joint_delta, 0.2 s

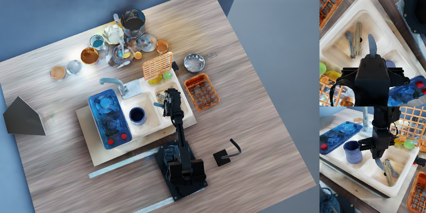R joints -18 -19 36 7 72 112, 202 -45 111, 7 13 -99, -74 67 4, 12. Camera -27 76 1131, 23 -9 -97, -41 -91 -1

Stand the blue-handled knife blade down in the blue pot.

R506470519585486422488
